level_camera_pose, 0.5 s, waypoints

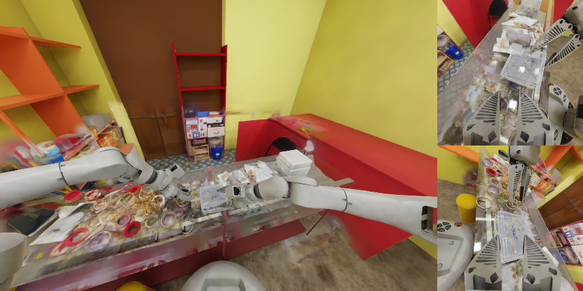R 4 587 391, -63 70 34, -2 -45 89, 66. L -167 580 410, 42 86 28, 56 0 -83, 49. Base. Camera 671, 0 54 84, 100 0 0
R501647348437570534498455589066 L458645353542586528556500417049 B500500500

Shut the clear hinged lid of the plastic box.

R509637342437570534498455590068 L458645353542586528556500417050
